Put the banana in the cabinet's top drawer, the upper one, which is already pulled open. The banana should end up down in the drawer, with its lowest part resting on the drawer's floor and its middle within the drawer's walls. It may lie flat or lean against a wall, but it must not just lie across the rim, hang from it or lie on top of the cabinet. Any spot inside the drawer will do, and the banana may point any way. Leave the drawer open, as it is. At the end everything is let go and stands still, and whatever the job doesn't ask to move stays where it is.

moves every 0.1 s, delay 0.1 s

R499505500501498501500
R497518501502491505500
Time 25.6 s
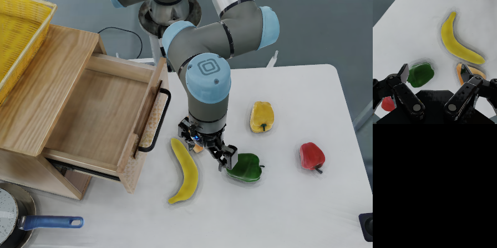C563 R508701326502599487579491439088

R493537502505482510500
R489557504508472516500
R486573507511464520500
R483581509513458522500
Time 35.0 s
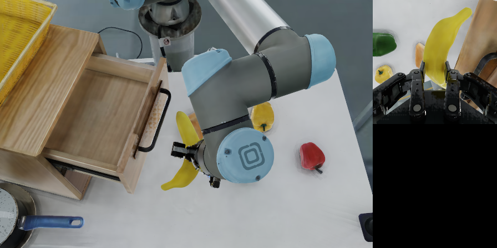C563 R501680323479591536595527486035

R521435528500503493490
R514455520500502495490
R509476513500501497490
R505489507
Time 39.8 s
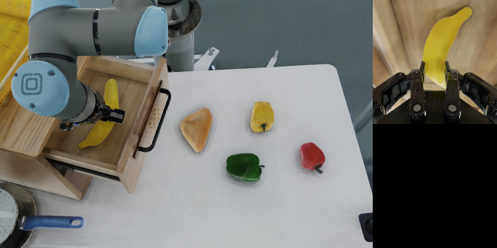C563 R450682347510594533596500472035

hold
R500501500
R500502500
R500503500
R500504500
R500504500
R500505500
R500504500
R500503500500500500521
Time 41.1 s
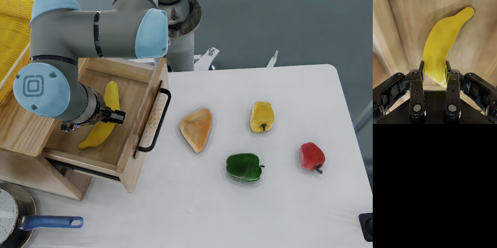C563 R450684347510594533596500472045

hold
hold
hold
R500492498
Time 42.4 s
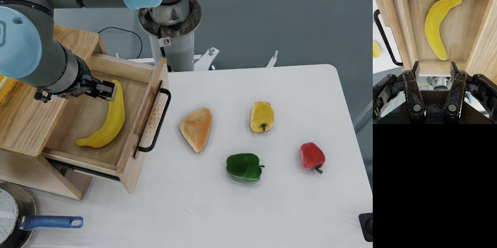C563 R450654347510594533596500472056

R500493501
R500497500
hold
hold
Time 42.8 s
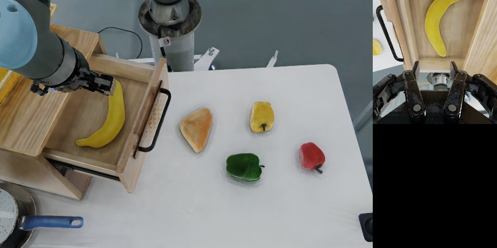C563 R450651347510594533596500472056

hold
hold
hold
hold
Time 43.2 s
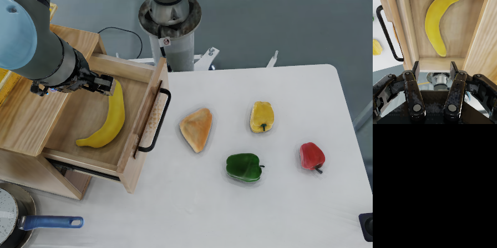C563 R450651347510594533596500472056

hold
hold
hold
hold
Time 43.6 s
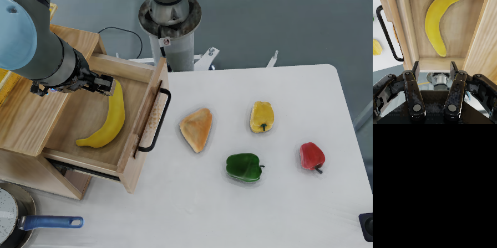C563 R450651347510594533596500472056

hold
hold
hold
hold
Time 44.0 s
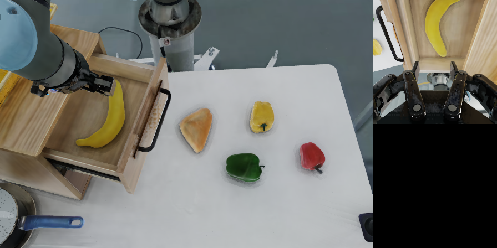C563 R450651347510594533596500472056

hold
hold
hold
hold
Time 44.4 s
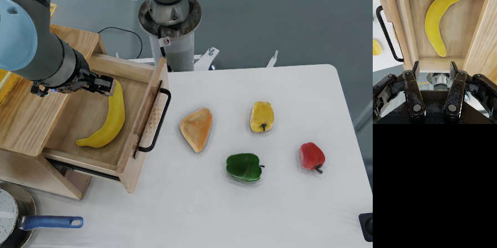C563 R450651347510594533596500472056

done
